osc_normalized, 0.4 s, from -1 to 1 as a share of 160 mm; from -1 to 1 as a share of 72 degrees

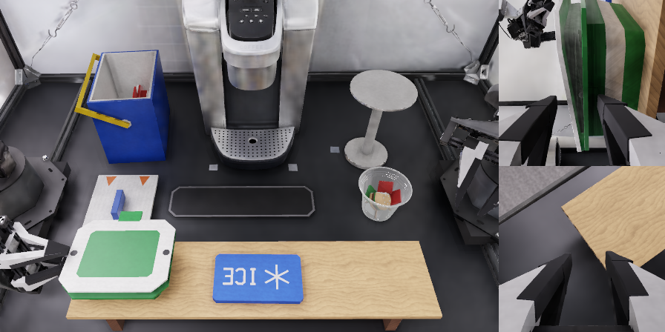R -149 -293 215, -57 40 -71, 57 82 1, 25. L -177 271 134, 0 -100 1, 3 -1 -100, 30. Camera -497 0 668, 68 1 -74, 0 -100 -1

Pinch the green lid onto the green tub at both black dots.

[0.000, 0.000, 0.000, 0.000, 0.000, 0.000, 0.14, -0.002, -0.034, -0.004, 0.000, 0.000, 0.000, 0.01]
